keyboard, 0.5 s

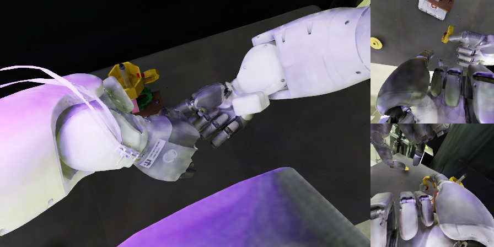R -30 572 224, -92 -3 -39, -9 -95 28, 25, tips -29 -79 199, -25 -110 197, -14 -76 99, 6 -79 90, 22 -88 79. L -30 555 169, -1 91 42, 98 9 -19, 26, tips -44 79 196, -41 114 196, -18 73 100, 1 74 93, 22 80 85. Camera 789, 0 93 38, 100 0 0

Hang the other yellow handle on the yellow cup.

R> d2 f4 s11 k7 e6 j3 x25 L> a1 f1 x1
